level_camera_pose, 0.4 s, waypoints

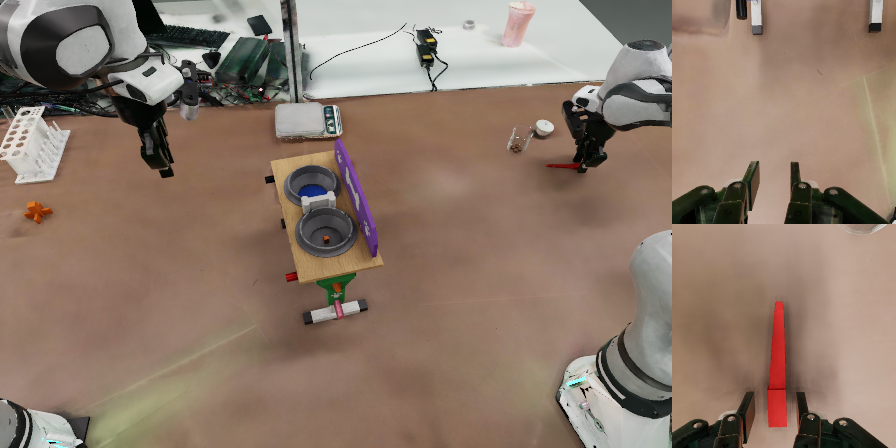R 677 840 873, 3 100 -1, 4 1 100, 38. L -308 542 565, -1 100 0, 25 0 -97, 30. Camera 857, 0 79 62, 100 0 0
R669710468503600499504501600038 L423636391499600500525500403030

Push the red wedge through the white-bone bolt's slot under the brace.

R671711469505600499505500600038 L423636391499600500525500403029
